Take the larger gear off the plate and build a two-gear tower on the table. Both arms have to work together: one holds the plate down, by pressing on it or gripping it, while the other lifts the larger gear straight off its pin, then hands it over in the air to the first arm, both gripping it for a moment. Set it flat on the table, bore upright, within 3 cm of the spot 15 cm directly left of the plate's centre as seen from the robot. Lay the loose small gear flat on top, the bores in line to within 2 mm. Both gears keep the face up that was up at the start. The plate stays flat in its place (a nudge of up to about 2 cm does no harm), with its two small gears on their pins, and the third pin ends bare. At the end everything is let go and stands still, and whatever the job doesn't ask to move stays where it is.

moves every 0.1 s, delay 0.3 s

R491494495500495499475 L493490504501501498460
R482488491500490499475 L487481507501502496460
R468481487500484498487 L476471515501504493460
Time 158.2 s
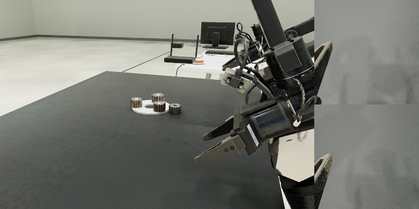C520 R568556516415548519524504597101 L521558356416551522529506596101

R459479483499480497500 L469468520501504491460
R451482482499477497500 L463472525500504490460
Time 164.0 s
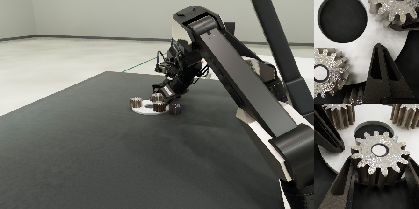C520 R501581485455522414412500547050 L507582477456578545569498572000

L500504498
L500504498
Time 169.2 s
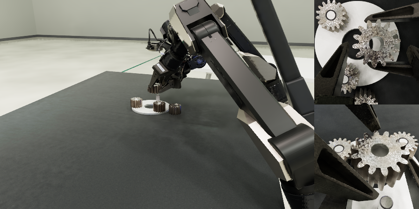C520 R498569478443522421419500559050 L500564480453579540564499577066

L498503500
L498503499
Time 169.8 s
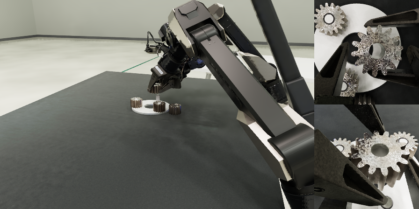C520 R498569478443522421419500559050 L499566481453578540563499577066

hold
hold
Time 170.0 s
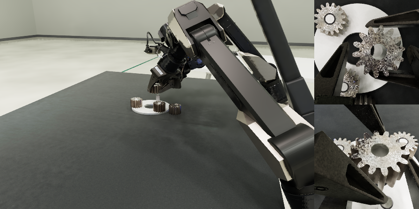C520 R498569478443522421419500559050 L498567481453579540563499577066

L500500500500500500460
L500500500500500500460
L500500500500500500460
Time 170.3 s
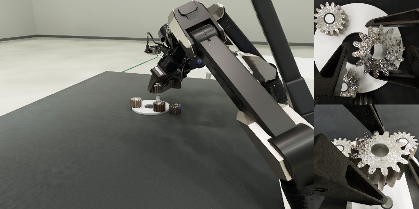C520 R498569478443522421419500559050 L498567481453579540563499577066

L500500501501500500460
L500500501501500500460
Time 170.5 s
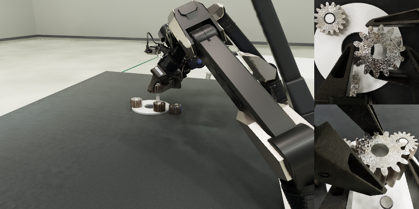C520 R498569478443522421419500559050 L498567481452579539563499577051

L500500500500500500460
hold
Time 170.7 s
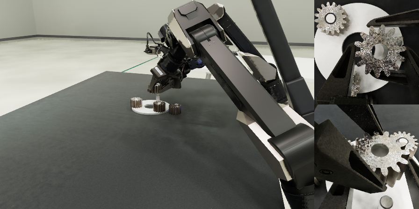C520 R498569478443523421419500559050 L498567481452579539563500578050

hold
hold
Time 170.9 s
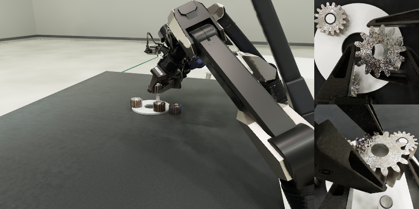C520 R498569478443523421419500559050 L498567481452579539563499577050

hold
R500499499500500499517
R499499500500500499517
R499500500501500500514
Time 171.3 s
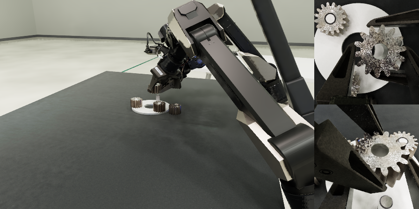C520 R498569478443523421419500559050 L498567481452579539563499577050

R501505500 L499496501
R501505500 L499495501
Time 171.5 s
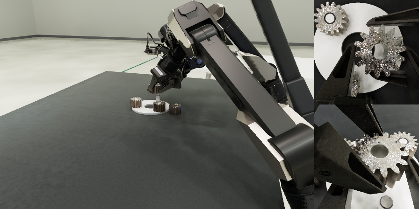C520 R498568478443522421419499559064 L499569481453579538564500577050

R501504500 L499495501
R501503501 L499496501
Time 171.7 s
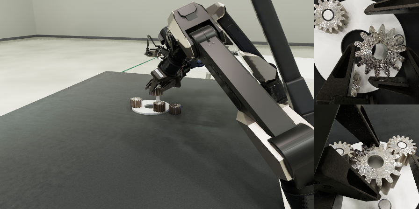C520 R498568478443522421419500558066 L499569481453580538564500577050

R507502510500500499512 L494495493
R514500519500501499512 L488494485
R522499524501506497506 L482494472
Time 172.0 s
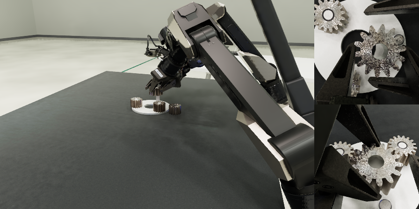C520 R498568478443522421419500558066 L499569481453580538564500577050

R526497522502511496500 L477494463
R522498506504517493500 L478494450
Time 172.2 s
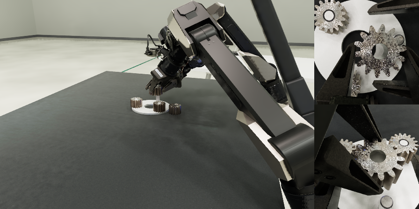C520 R499569480443522421419500558074 L498569480453579539564500577050

R515499491505521491500 L478494443
R514496478503519492500 L480495437
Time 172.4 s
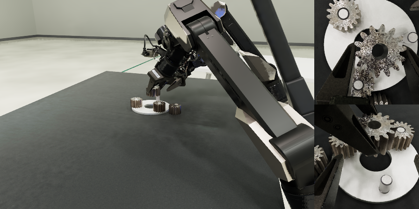C520 R504569484440524424422502562077 L495568474453579539564500576050

R512496476503519492500 L480497437
R511498475503519492500 L484509448
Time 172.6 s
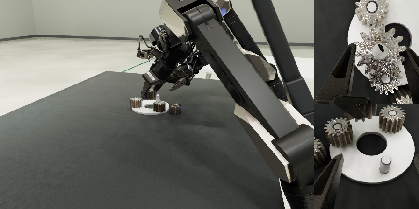C520 R507570485429534438436504577077 L491568462454580539565500576050

R511498474502519492500 L488520460
R511499473502519491500 L494528476
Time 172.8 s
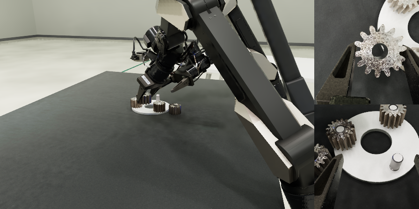C520 R509570482424538448446505584077 L489569454454579539565500576050

R511500473503519491500 L498530487
R509500473503519491500 L500523496
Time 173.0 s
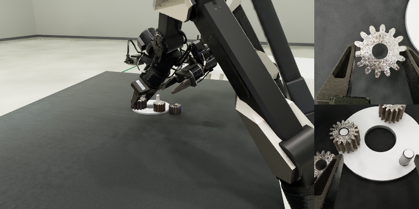C520 R511569478418546466464505593077 L485572443452578540564499577050

R509502472503518491500 L501519497
R507501475503515492500 L501511498
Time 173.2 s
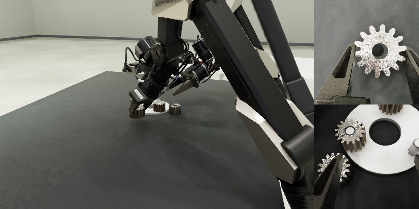C520 R513569475417551477476505597077 L484575441452579539563500577050

R506502478502513493500 L500506498
R503501485502510495500 L500503499
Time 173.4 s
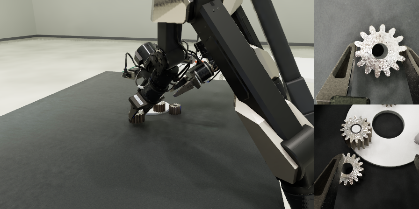C520 R515570471418557492492504600077 L485579440452579539563500577050

R502501488502506497500 L500503498
R501501494 L500503498500500500517
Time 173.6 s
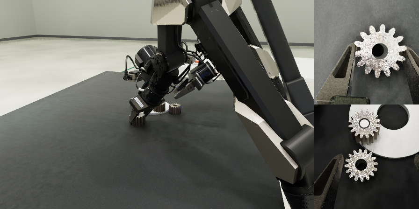C520 R516570467421561502504502600077 L485580440453579539564500577050

R500501497 L500503498500500500517
L500502499499500499514
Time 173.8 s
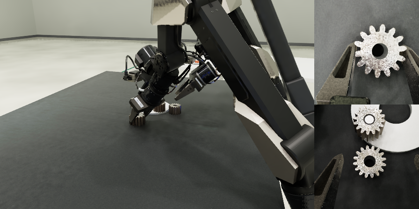C520 R517570464423564508511501599077 L485580440453579539564500577050

L501504497
L501503498
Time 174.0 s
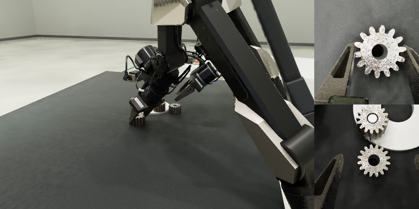C520 R517570463424564509512500599077 L484580441452578540563499577064

L501503499
L501502499
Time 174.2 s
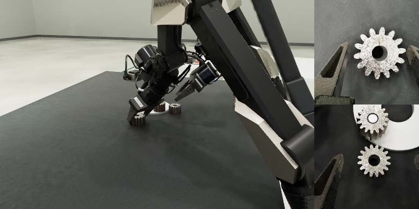C520 R517570463424564509512500599077 L484580441452578540563499577066

hold
hold
